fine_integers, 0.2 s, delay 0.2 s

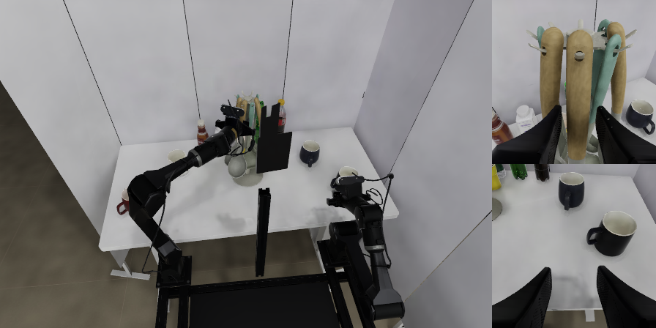R 106 -312 186, 82 -3 -57, 0 -100 5, 43. L 351 14 353, 86 -42 -28, -45 -89 -2, 33. Camera -544 105 1044, 69 -8 -71, -12 -99 0
10559,-31239,18562,27463,345,14394,4287,35057,1367,35253,22573,-5531,17057,3344

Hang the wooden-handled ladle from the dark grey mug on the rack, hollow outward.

10554,-31236,18555,27469,343,14388,4398,30450,4382,36216,22670,-5497,16890,5052
